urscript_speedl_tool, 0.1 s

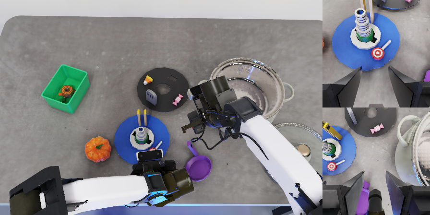R 126 747 375, -18 90 39, 91 0 42, 36. L -14 850 275, -10 74 66, 99 2 13, 46. Camera 904, 1 88 48, 100 -1 0

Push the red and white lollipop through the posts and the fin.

speedl(in_tool([0.000, 0.000, 0.000, 0.00, 0.00, 0.00]), a=5) # right
rq_move(150) # right
speedl(in_tool([-0.001, 0.006, 0.000, 0.00, 0.00, 0.00]), a=5) # left
rq_move(120) # left
